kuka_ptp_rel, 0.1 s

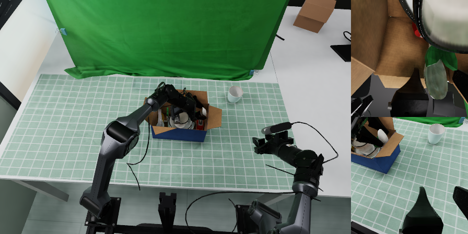R joints -28 55 -40 41 54 -66, 255 -299 201, 66 26 -71, 35 -94 -2, 47. L joints -29 126 -107 -47 53 -109, 413 -81 119, 10 -74 -67, 98 18 -6, 57. Camera -121 29 938, 52 1 -85, 6 -100 3

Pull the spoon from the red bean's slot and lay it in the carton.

R: GRIP(47.0)
L: PTP_REL {A1 -0.12, A2 -0.27, A3 0.28, A4 -0.15, A5 -0.28, A6 0.11}
L: GRIP(57.3)
